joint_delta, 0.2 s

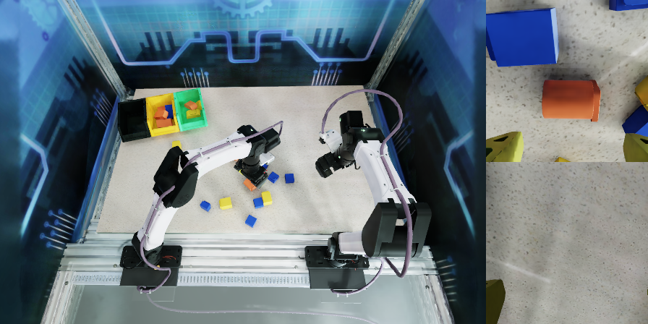R joints -1 78 64 -61 1 -29, 279 -311 150, 25 -1 -97, 46 -88 12, 88. L joints -51 127 107 -71 1 -7, 266 -26 71, -2 1 -100, -69 -72 0, 59. Camera -159 -27 943, 49 3 -87, 1 -100 -3

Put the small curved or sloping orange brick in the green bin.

R500500500500500500501 L500500487523497505501
